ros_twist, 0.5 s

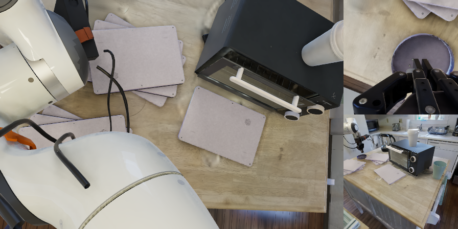R 639 321 71, 4 -2 -100, -95 -30 -4, 8. Camera 454 202 735, 7 -26 -96, -3 -97 26

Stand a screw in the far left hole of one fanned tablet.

twist: {linear: {x: 0.003, y: 0.011, z: -0.002}, angular: {x: 0.02, y: 0.02, z: -0.01}}
gripper: {position: 0.008}
